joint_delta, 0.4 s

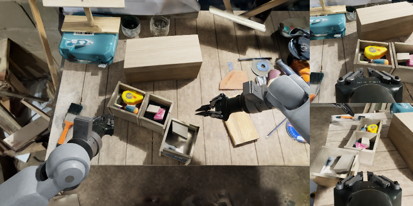R joints 20 44 -77 67 55 -3 -59, 578 -161 116, 8 70 -71, 99 -12 0, 11. L joints 27 -38 24 -115 -100 38 -57, 564 151 124, 69 -15 -71, -21 -98 0, 13. Camera 295 -6 858, 39 0 -92, 1 -100 0

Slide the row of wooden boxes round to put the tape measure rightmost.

R498515500483494517486499 L449504561516493468513498
